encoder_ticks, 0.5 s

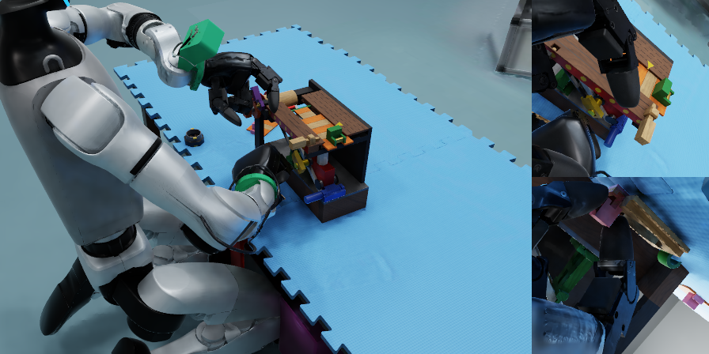R joints -32 -38 80 18 -73 15 -38, 310 -52 21, 66 0 -75, 13 98 12, 11, tips 8 78 123, 4 99 117, -42 46 51. L joints -61 42 -67 -28 -76 38 62, 270 -60 219, -5 -87 -48, -98 14 -15, 52, tips -8 -56 130, -9 -117 125, -46 -48 60. Camera -94 -681 655, 41 67 -62, 85 -53 0
1688,1620,2958,2257,1222,2223,1615,11,8,78,123,4,99,117,-42,46,51,1350,2525,1289,1728,1183,2485,2749,52,-8,-56,130,-9,-117,125,-46,-48,60

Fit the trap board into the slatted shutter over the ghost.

1659,1423,2963,2058,1226,2150,1671,0,8,78,123,4,99,117,-42,46,51,1350,2525,1289,1728,1183,2485,2749,57,-8,-57,130,-9,-117,125,-46,-48,60
